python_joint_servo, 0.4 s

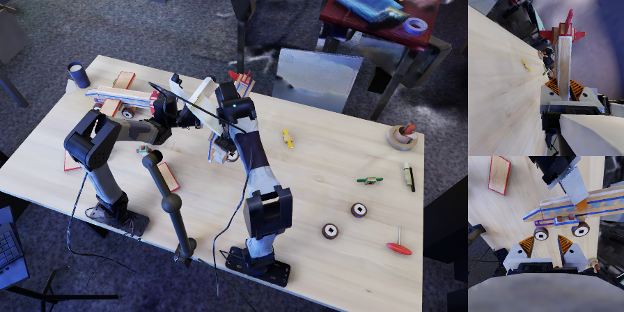R joints 34 88 97 -81 2 -42, 271 -74 231, 26 12 -96, 94 -26 22, 71. L joints -15 95 44 45 46 -62, 391 -4 215, 47 -88 -7, -33 -25 91, 31. Camera -246 -248 1037, 51 17 -85, 32 -95 0
right.servo_j([0.598, 1.543, 1.691, -1.420, 0.036, -0.726])
right.gripper.move(0.071)
left.servo_j([-0.270, 1.660, 0.769, 0.787, 0.800, -1.082])
left.gripper.move(0.031)

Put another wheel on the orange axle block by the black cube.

right.servo_j([0.520, 1.481, 1.702, -1.459, 0.093, -0.535])
left.servo_j([-0.276, 1.632, 0.798, 0.855, 0.819, -1.141])
left.gripper.move(0.000)
